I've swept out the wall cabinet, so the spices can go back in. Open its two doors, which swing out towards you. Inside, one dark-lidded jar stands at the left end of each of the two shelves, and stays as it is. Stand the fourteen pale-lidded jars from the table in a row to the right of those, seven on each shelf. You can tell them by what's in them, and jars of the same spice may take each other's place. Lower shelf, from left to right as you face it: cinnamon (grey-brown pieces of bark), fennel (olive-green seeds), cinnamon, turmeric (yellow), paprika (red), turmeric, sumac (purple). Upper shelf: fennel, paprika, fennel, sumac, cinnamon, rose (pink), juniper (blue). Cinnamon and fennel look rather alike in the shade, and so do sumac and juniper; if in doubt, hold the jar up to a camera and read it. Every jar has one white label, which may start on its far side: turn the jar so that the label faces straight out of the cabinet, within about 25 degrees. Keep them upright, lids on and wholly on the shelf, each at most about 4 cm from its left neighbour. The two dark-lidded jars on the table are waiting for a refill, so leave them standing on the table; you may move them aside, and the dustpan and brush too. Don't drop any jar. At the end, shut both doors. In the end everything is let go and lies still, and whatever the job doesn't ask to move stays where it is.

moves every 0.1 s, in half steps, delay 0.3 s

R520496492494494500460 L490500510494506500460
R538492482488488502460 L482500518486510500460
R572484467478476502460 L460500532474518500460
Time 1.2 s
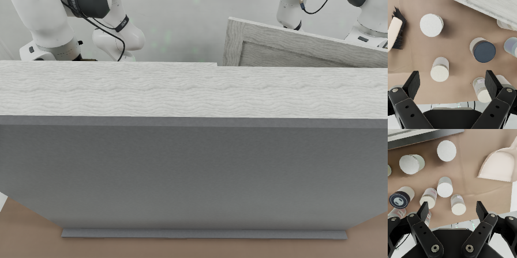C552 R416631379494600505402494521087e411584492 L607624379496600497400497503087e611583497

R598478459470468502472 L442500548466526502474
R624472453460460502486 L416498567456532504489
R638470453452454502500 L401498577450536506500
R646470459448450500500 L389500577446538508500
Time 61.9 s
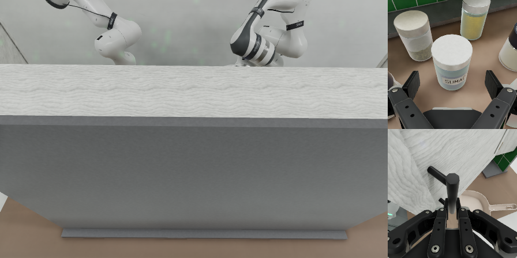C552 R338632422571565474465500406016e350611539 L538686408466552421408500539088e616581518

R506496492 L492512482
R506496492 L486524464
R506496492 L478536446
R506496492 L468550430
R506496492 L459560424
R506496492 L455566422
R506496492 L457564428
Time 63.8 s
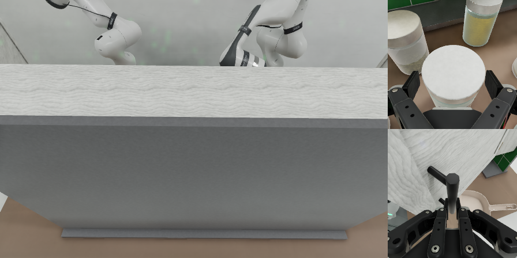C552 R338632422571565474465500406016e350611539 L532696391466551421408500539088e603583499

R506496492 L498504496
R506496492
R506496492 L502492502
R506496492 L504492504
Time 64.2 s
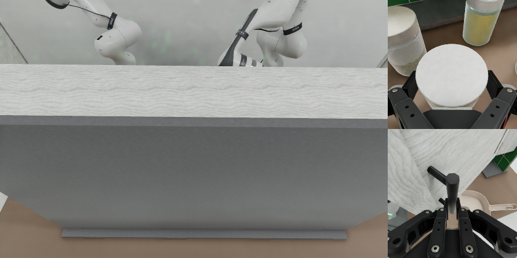C552 R338632422571565474465500406016e350611539 L530699390467552422408500539088e601584496

R506496492 L504494506
R506496492 L504494506
R506496492 L504494506
R506496492 L504494506
R506496492 L504494506
R506496492 L504494506
R506496492 L504494506
R506496492 L504496506
R506496492 L502498504
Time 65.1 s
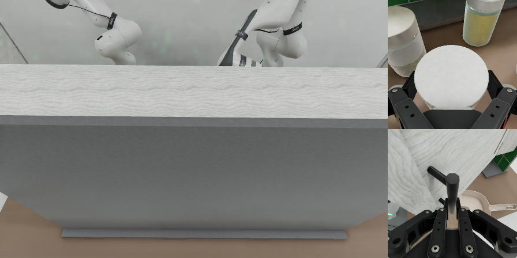C552 R338632422571565474465500406016e350611539 L530699389466552421408500539088e601584496

R506496492
R506496492
R506496492
R506496492
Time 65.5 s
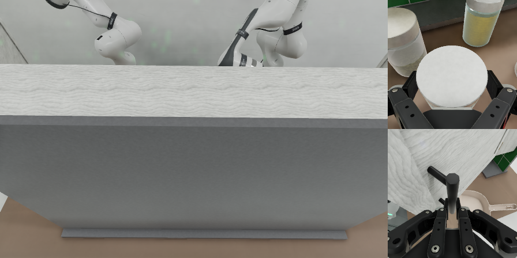C552 R338632422571565474465500406016e350611539 L531698390466552421408500539088e601584496

R506496492 L500502500500500498460
R506496492 L500502500500500498460
R506496492 L500502500500500498460
R506496492 L500502500500500498460
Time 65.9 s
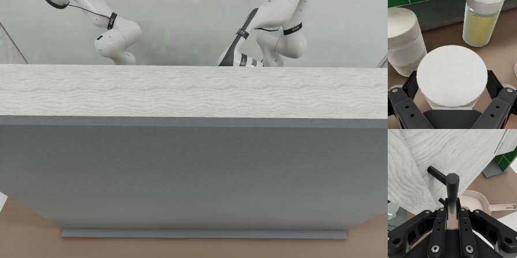C552 R338632422571565474465500406016e350611539 L531698390466552421408500539087e601584497

R506496492 L500502500500500498460
R506496492 L500502500500500498460
R506496492
R506496492
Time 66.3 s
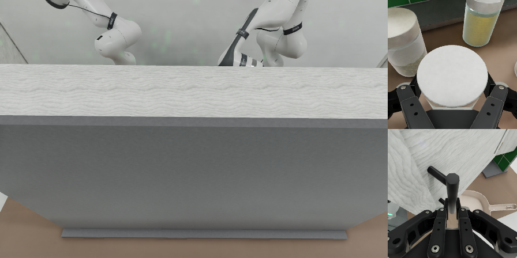C552 R338632422571565474465500406016e350611539 L531698390466552421408500539077e601584497

R506496492
R506496492
R506496492
R506496492
R506496492
R506496492
R506496492 L500474498
R506496492 L498446496
R506496492 L486404482500496502490
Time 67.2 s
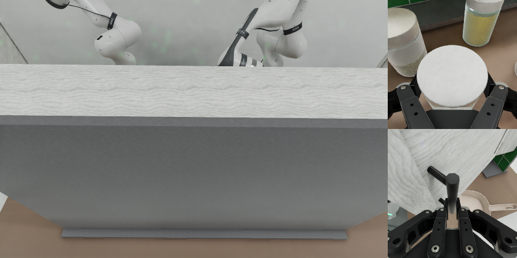C552 R338632422571565474465500406016e350611539 L531698390467552421408500539077e601584497

R506496492 L474362464498494504490
R506496490 L460332444496490504490
R506496492 L452322432496490506490
R506496492 L445326426496490504490
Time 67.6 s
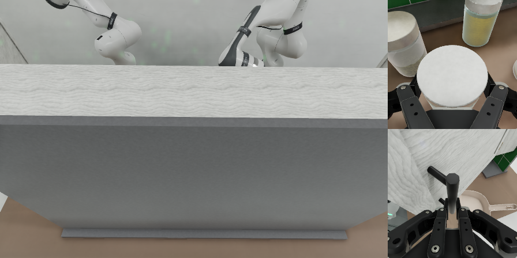C552 R338632422571565474465500406016e350611539 L529694390469554422407502538077e603583498

R506496492 L443336426496490504490
R506496492 L441344426496492504490
R506496492 L439346426496492504490
R506496492 L441344422494490502490
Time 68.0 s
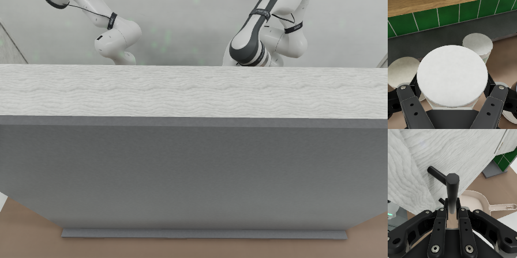C552 R338632422571565474465500406016e350611539 L523670381474554420405501531077e606582502

R506496492 L443344420494488500490
R506496492 L439346418496490500490
R506496492 L433350418496492502490
R506496492 L431350414498494502490
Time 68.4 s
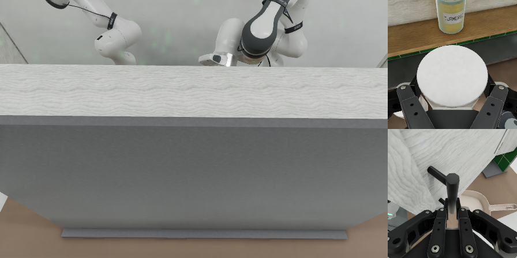C552 R338632422571565474465500406016e350611539 L515647372477553419404500527077e605582502

R506496492 L433350412
R506496490 L437350412
R506496492 L439348414496500502490
R506496490 L449366424496504502490
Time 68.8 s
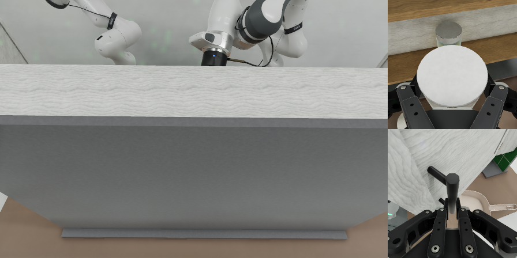C552 R338632422571565474465500406016e350611539 L509623363480553418403500524077e602583499

R506496490 L458384432
R506496492 L470428448
R506496490 L478460460
R506496490 L484484472
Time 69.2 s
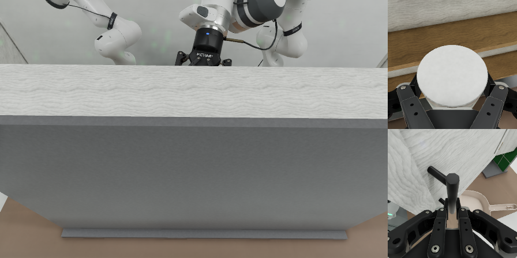C552 R338632422571565474465500406016e350611539 L503602355478552418403501526077e597585493

R506496490 L488494478
R506496490 L492494482
R506496490 L494492484
R506496492 L494492484
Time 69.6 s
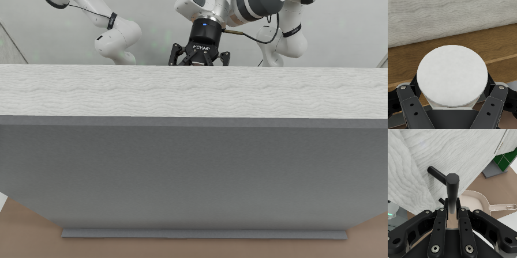C552 R338632422571565474465500406016e350611539 L501596351478552417404501527077e594587489

R506496492 L496494488
R506496490 L496498492
R506496490
R506496490
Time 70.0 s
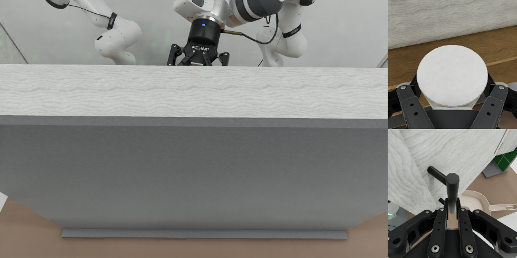C552 R338632422571565474465500406016e350611539 L500595350478552417404501526077e593588488

R506496490
R506496492 L502500504
R506496490 L504500504
R506496492 L504500478
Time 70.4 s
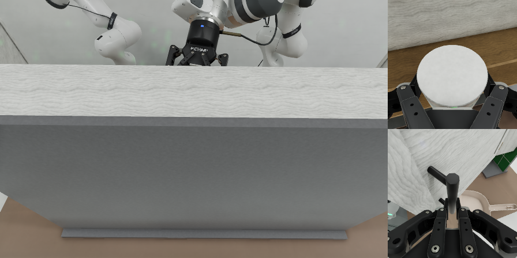C552 R338632422571565474465500406016e350611539 L499595349478551417403501526077e592589486

R506496492 L504502454
R506496490 L501502428
R506496490 L495504410
R506496490 L491506404
R506496490 L487504406
R506496490 L485502414500506498490
R506496490 L485498422498506498490
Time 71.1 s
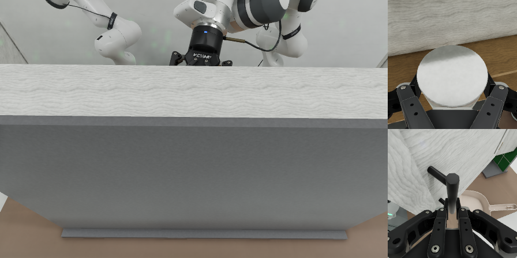C552 R338632422571565474465500406016e350611539 L501596339479552417403499524077e589593480

R506496490 L486494430498506498490
R506496490 L486494436
R506496490 L486494444
R506496490 L486494448
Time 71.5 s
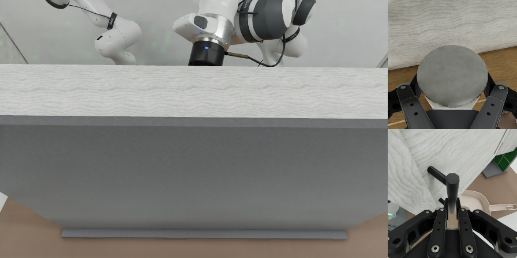C552 R338632422571565474465500406016e350611539 L501597329478552418403499525077e585599471

R506496490 L486500464
R506496490 L486504478
R506496492 L488506490
R506496490 L490506498
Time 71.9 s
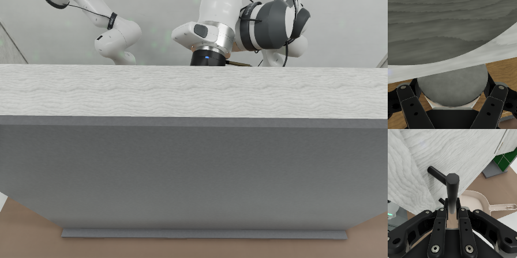C552 R338632422571565474465500406016e350611539 L501597321479553418403499525077e581606464

R506496490 L492506500
R506496490 L492506500
R506496490 L490506500
R506496490 L492506500
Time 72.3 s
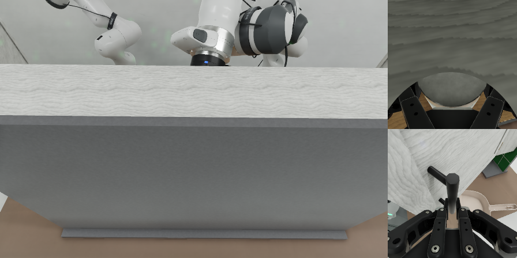C552 R338632422571565474465500406016e350611539 L501597319478552417403499525077e580610461

R506496490 L492506500
R506496490 L492506500
R506496490 L492506500
R506496490 L494504500
R506496490 L496504500
R506496490 L498504500
R506496490 L498504500
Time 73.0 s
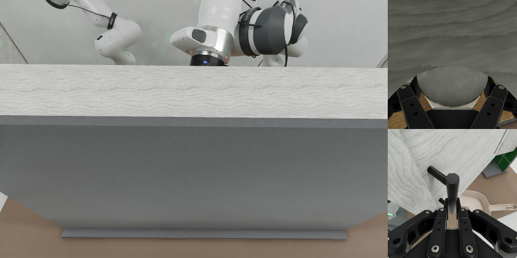C552 R338632422571565474465500406016e350611539 L500597319478552417404500526077e580610461

R506496490 L500504500
R506496490 L500504500500498500514
R506496490 L500504500500498500512
R506496490 L500504500500498500512
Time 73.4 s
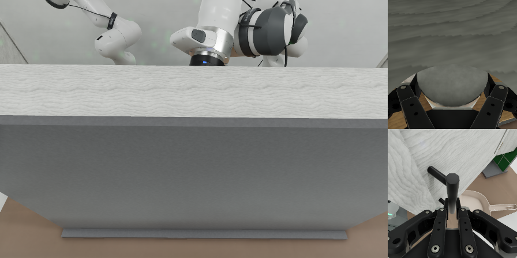C552 R338632422571565474465500406016e350611539 L500597319477551417404500527077e580610461

R506496490 L500504500500498500508
R506496490
R506496490 L502496500
R506496490 L502494500
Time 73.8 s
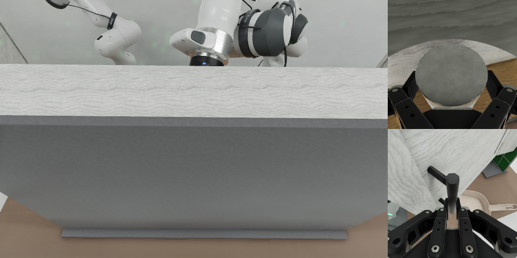C552 R338632422571565474465500406016e350611539 L499598319477552418404500527088e580610461

R506496490 L502494500
R506496490 L502494500
R506496490 L502494500
R506496490 L502496500
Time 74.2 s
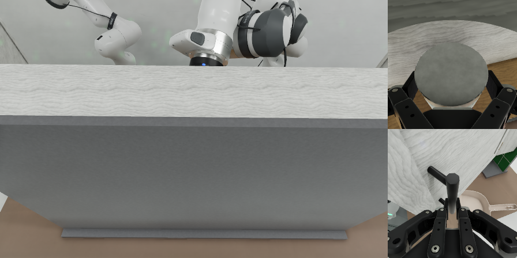C552 R338632422571565474465500406016e350611539 L499599319477552418404501527088e580610461

R506496490 L502496500
R506496490
R506496490
R506496490
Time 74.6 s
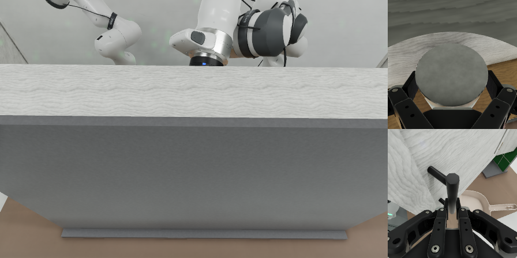C552 R338632422571565474465500406016e350611539 L499598319477551417404500526088e580610461

R506496490 L504496510
R506496490 L508490518
R506496490 L510484528
R506496490 L514480538
R506496490 L518480548
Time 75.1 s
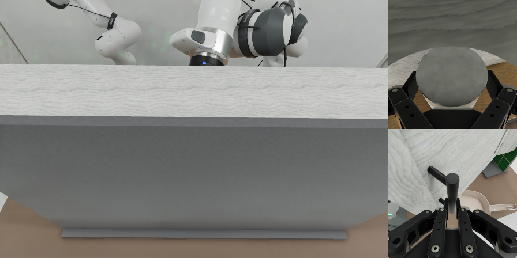C552 R338632422571565474465500406016e350611539 L499598319477551417404499526088e580609461

R506496490 L520480554
R506496490 L527472574
R506496490 L531464592502500496500
R506496490 L539470610506502494500
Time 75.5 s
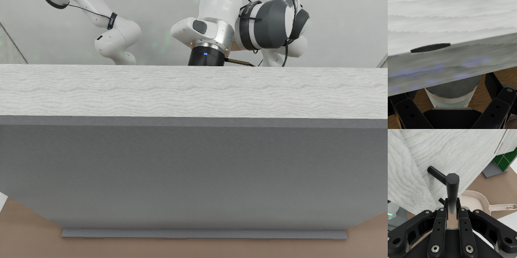C552 R338632422571565474465500406016e350611539 L500594322477551417404499526088e582606464

R506496490 L545480624510504492500
R506496490 L551516634520506488500
R506496490 L553550640532510488500
R506496490 L557584654540518484500
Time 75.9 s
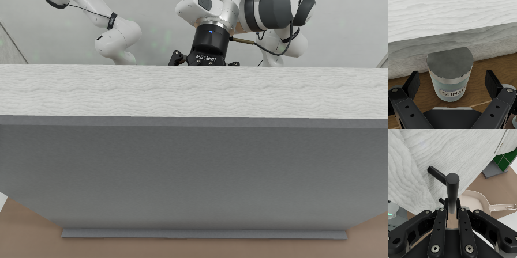C552 R338632422571565474465500406016e350611539 L503587332476551417404498527088e586597473

R506496490 L565600662544524480500
R506496490 L571610668546530476500
R506496490 L573614671544534474500
R506496490 L571618672542540474500
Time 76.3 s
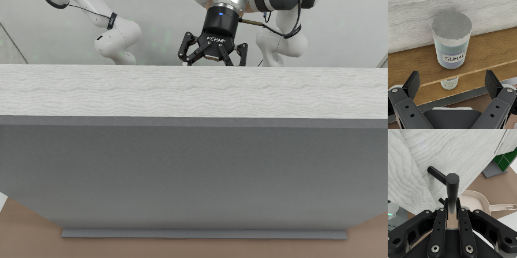C552 R338632422571565474465500406016e350611539 L510592351475565428405497531088e595588488

R506496490 L571620670540544474500
R506496490 L571628662536550474500
R506496490 L573630653534556474500
R506496490 L571636644528566474500
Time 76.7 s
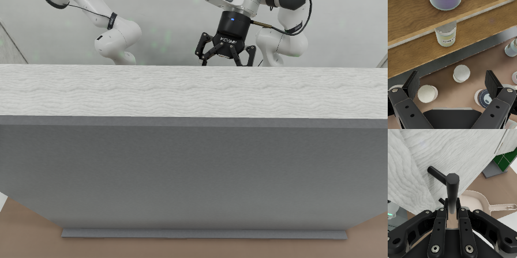C552 R338632422571565474465500406016e350611539 L518605370473580447410499544088e603583500

R506496490 L567640636526574476500
R506496490 L563644624520584478500
R506496490 L559646614516592480500
R506496490 L563646608512596480500
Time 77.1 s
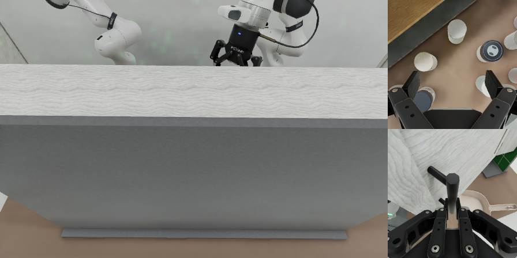C552 R338632422571565474465500406016e350611539 L528623389473591469424500566088e609581510

R506496490 L569642608510600482500
R506496490 L579632611508600482500
R506496490 L587624615506600482500
R506496490 L597612619502598482500
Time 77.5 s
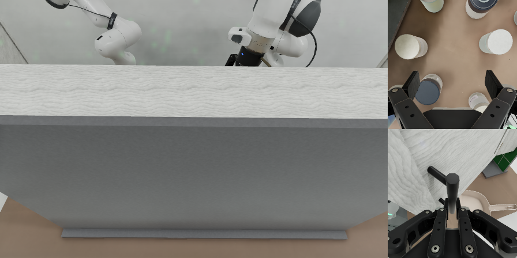C552 R338632422571565474465500406016e350611539 L540648403477597490465501594088e614581515

R506496490 L609606621498598480500
R506496490 L617594619494594480500
R506496490 L619586619490590480500
R506496490 L611572607488580484500
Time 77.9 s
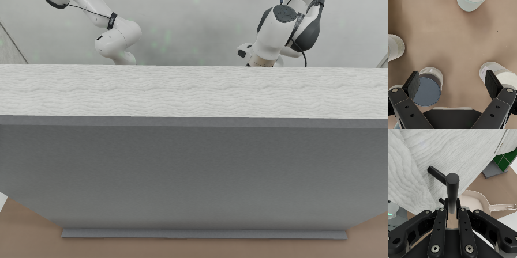C552 R338632422571565474465500406016e350611539 L551665414484599502506499600088e617582518

R506496490 L599562597486570488500
R506496490 L579546577486558492500
R506496490 L562536564486548494500
R506496490 L538520542488534496500
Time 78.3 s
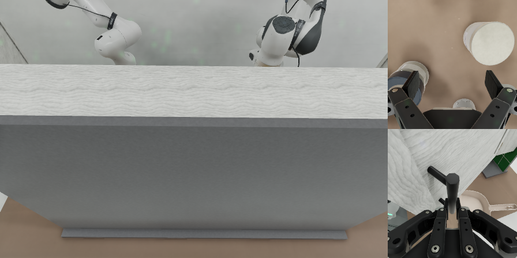C552 R338632422571565474465500406016e350611539 L568679428496600506545497589088e625583527

R506496490 L520510526490522498500
R506496490 L510504514492516500500
R506496490 L506502508494512500500
R506496490 L506500506494512500500
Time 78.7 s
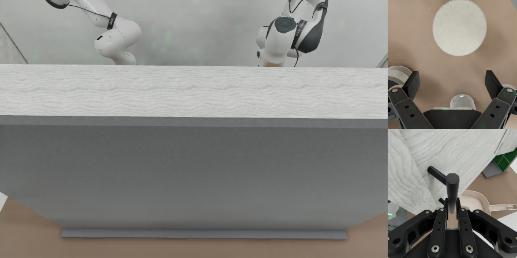C552 R338632422571565474465500406016e350611539 L577684436500600503561498579088e631587536

R506496490 L504500506494510500500
R506496490 L504500506496508500500
R506496490 L504498506496506500500
R506496490 L502498504
